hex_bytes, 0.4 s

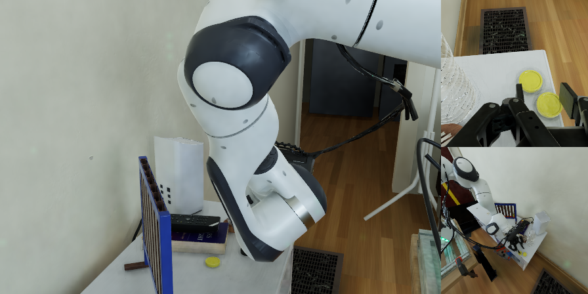R 165 481 994, 27 65 71, 93 2 -38, 45. Camera 524, 0 30 95, 100 0 0

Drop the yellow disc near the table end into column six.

80481889881A8AB769804
